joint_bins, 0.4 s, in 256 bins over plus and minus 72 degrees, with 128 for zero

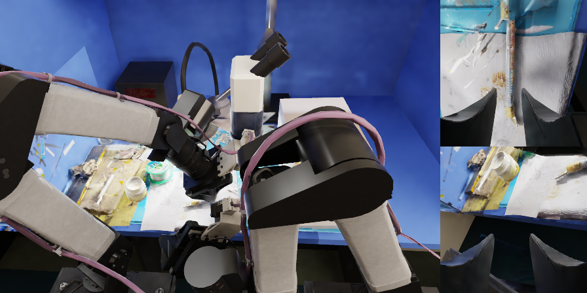R joints 98 117 23 80 64 52, 92 131 44, 83 54 -11, 36 -68 -63, 40. L joints -31 74 35 -24 19 51, 215 69 43, 21 -50 -84, -98 -12 -18, 28. Camera -246 -7 557, 77 9 -63, 8 -100 -4

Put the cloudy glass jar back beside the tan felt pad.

128 128 128 128 128 128 118 129 124 127 127 128 127 193
